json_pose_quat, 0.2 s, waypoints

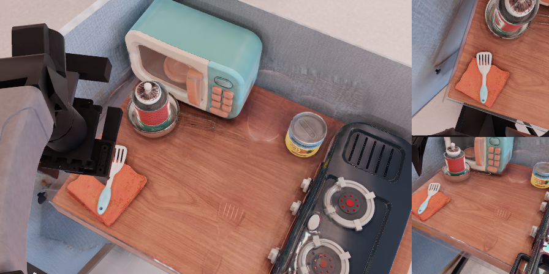R 210 155 138, 19 7 -98, 34 -94 0, 72. Camera 81 -127 749, 40 21 -89, 47 -88 0
{"arm": {"position": [0.210, 0.155, 0.138], "rotation": [0.017, -0.980, -0.173, -0.098], "gripper": 0.072}}

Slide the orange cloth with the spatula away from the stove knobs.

{"done": true}
